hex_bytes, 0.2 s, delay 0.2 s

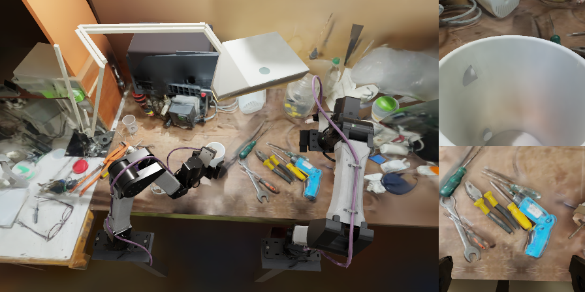R 324 673 451, 1 89 45, 100 1 -3, 90. L -18 912 538, 53 35 77, 83 0 -56, 85. Camera 986, 1 84 55, 100 -1 0

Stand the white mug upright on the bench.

8008008008008008000007CD80081280480C7FD36B
